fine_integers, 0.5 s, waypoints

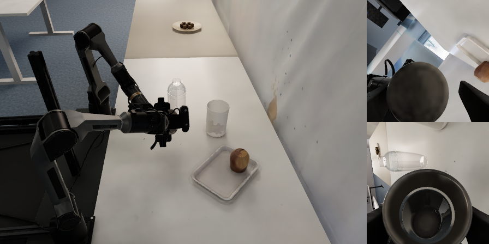R 290 1 211, 10 77 -63, 1 -63 -77, 82. L 248 37 180, 45 -87 -18, 63 45 -63, 94. Camera 299 -783 851, 6 77 -63, 100 -7 1
29037,118,21072,-22556,485,-1223,8172,24791,3671,17994,3813,19007,-12667,9425

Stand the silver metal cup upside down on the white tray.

28996,188,21166,-22534,442,-1222,4047,24874,3216,17622,3755,19102,-12658,5464
